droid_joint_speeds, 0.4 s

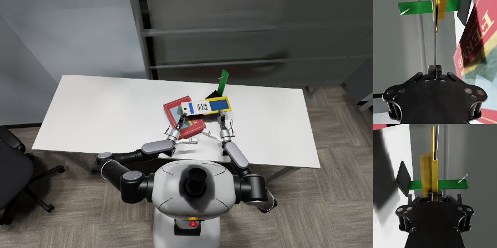R joints -2 27 -28 -101 -63 21 -7, 522 -174 126, 99 16 -1, 1 -3 100, 9. L joints -40 43 87 -109 35 47 15, 488 40 143, 92 -38 -6, -3 9 -100, 3. Camera -146 41 1258, 46 -1 -89, 3 -100 2

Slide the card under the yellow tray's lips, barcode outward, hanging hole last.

[0.00, 0.00, 0.00, 0.00, 0.00, 0.00, 0.00, 1.00, 0.10, -0.15, -0.05, 0.16, -0.05, -0.04, 0.16, 1.00]
